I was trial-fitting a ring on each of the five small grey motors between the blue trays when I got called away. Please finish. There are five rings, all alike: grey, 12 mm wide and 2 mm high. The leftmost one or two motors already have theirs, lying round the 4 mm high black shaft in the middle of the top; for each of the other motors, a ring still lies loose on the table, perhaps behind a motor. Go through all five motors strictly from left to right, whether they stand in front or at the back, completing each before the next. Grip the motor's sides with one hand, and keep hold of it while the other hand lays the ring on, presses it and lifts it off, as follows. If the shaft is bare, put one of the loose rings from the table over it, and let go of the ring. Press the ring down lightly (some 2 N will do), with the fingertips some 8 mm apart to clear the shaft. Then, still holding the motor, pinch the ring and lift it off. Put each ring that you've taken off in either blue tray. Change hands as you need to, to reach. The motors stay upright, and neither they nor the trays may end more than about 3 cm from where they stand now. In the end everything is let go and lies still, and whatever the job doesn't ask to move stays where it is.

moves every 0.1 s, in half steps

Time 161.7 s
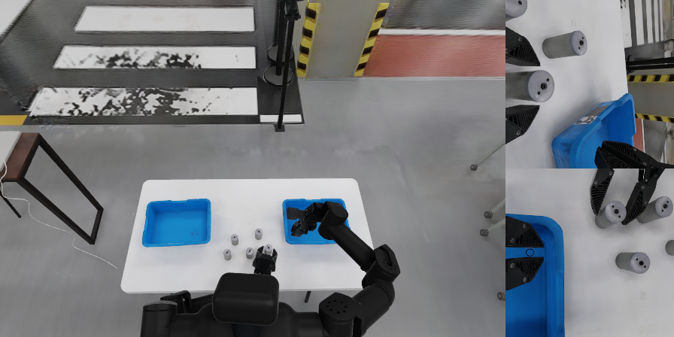C556 R556842388465594499497500600011e609756313 L526854372522547586597500475049e437793288

R536522523
R538534527
R550544528
R532526517
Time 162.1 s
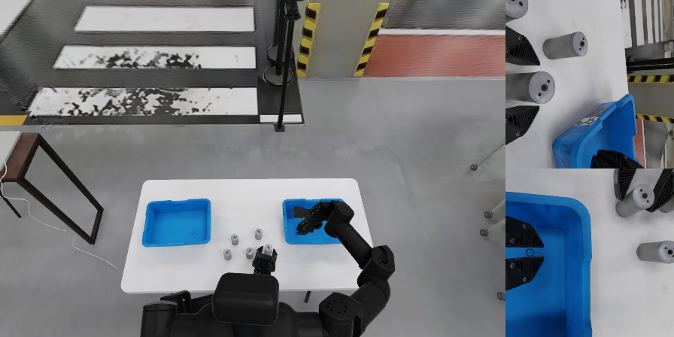C556 R564849392465594499497500600011e606757315 L526855372522547586597500476050e437793288

R519532510 L496480480e480496506
R513546513 L491462463e466496499
R512546505 L495452458
R506530500 L497456464
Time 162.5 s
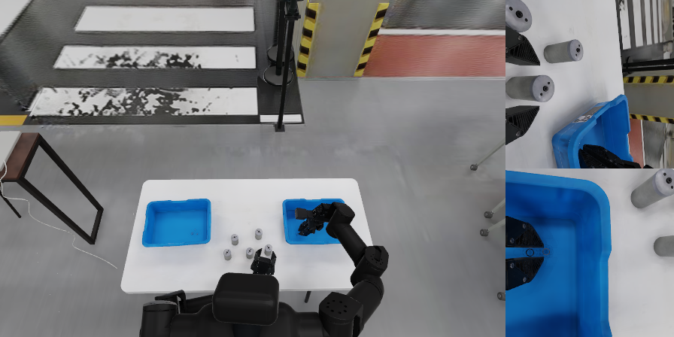C556 R566857394465594500497499600011e602760317 L524847366521546586597500476050e432792288

R500518500 L497464468
R498512500 L498476478
R500506498498500500508 L499482482
R498500498498500500508 L497484484
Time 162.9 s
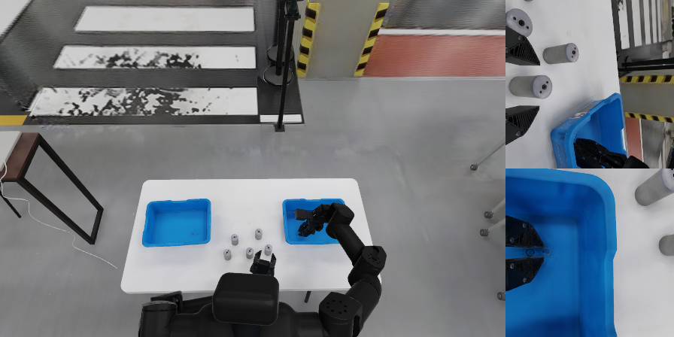C556 R567859394465594499498500600014e600760318 L523842362522546586597500476050e428791287

R498498500500500500507 L499484484
L499486486
L499492488
L499492490
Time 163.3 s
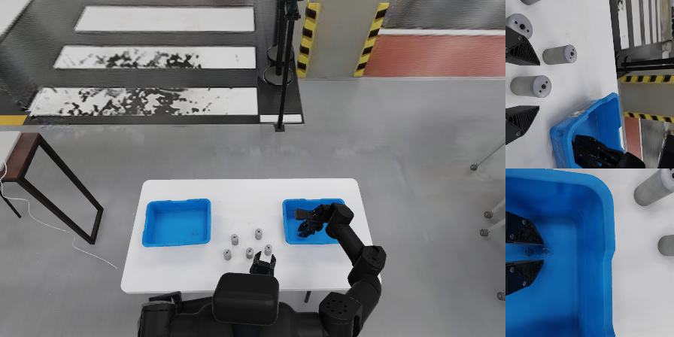C556 R566859394465594499498500600019e600760318 L523839360522546586597500476050e427791287

L499490488
L499488488
L499494490
L500498494
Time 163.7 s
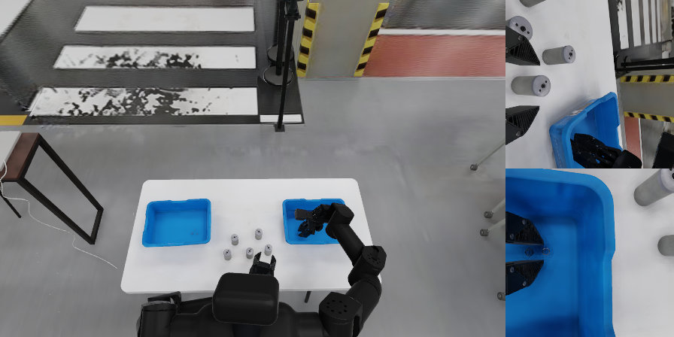C556 R566859394465594499498500600019e600760318 L522838359522546586597499475050e426791287

hold
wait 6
R498472500
R498444500
R504418504
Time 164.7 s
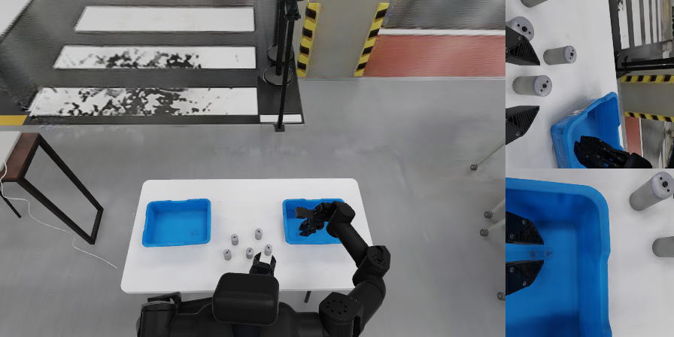C556 R567852393466594499498501600019e604758316 L522838359522547586597500475050e426791286

R510406505
R514414505
R514428505
R512448503
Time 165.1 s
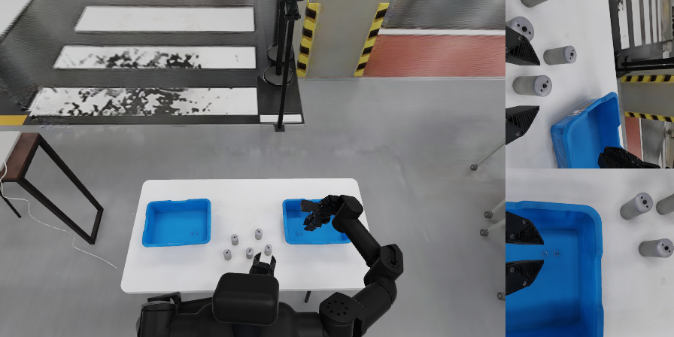C556 R570836394466594499498500600019e611752314 L522838359522547586597500475050e426791286

R510460505
R504478504
R500492502
hold
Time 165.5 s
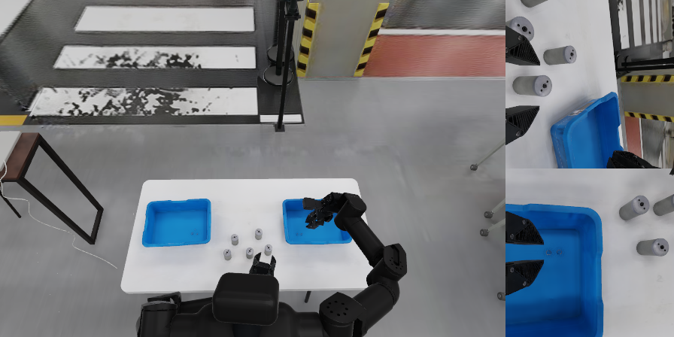C556 R571833394466594499498500600019e612750313 L522838359522547586597500475050e426791286

hold
hold
hold
hold
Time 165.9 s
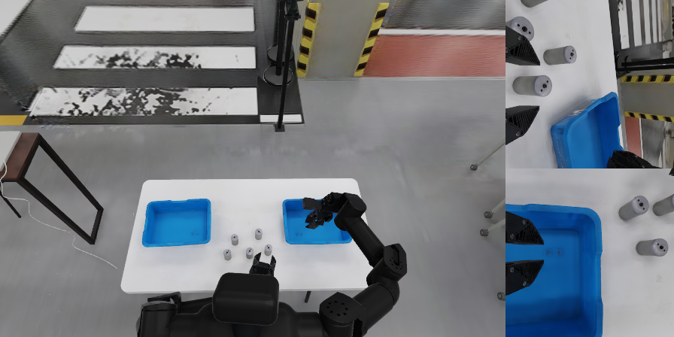C556 R571833394466594499498500600019e612750313 L522838359522547586597500475050e426791286

hold
hold
hold
hold
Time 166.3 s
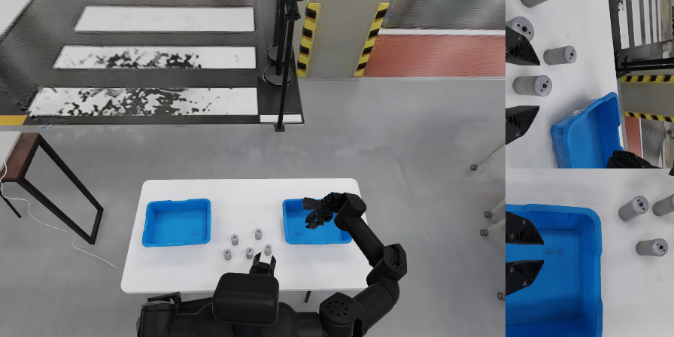C556 R571832394466594499498500600019e612750313 L522838359522547586597500475050e426791286

hold
hold
hold
hold
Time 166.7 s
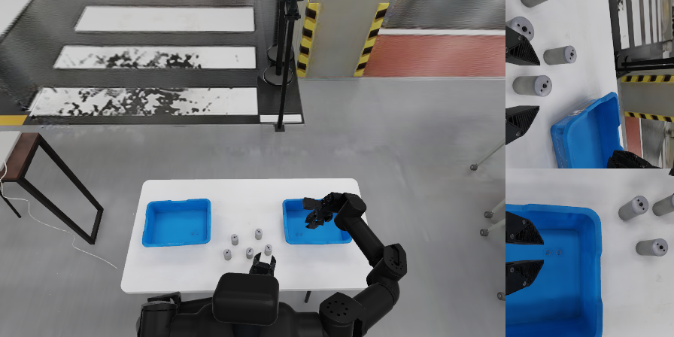C556 R571832394466594499498500600019e612750313 L522838359522547586597500475050e426791286

done
